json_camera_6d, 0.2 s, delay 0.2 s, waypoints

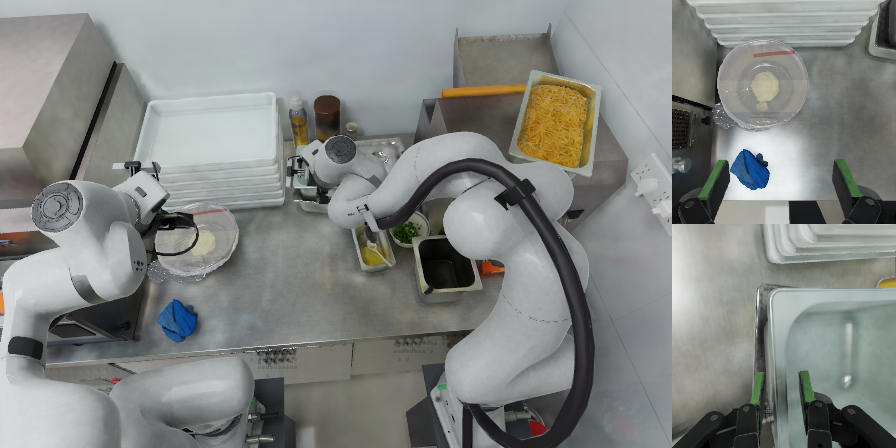R -50 -111 1170, -18 16 97, 1 -99 17, 33. L -376 3 836, -3 8 100, 100 -8 3, 91. Camera 1099, -2 -53 -85
{"right": {"position": [-0.050, -0.111, 1.170], "rotation": [-0.984, -0.042, -0.175, 0.012, -0.986, 0.169], "gripper": 0.033}, "left": {"position": [-0.376, 0.003, 0.836], "rotation": [-0.079, -0.994, 0.073, 0.996, -0.076, 0.034], "gripper": 0.091}}

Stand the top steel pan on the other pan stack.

{"right": {"position": [-0.050, -0.110, 1.170], "rotation": [-0.983, -0.044, -0.180, 0.012, -0.984, 0.176], "gripper": 0.000}, "left": {"position": [-0.376, 0.003, 0.836], "rotation": [-0.079, -0.994, 0.073, 0.996, -0.076, 0.034], "gripper": 0.091}}
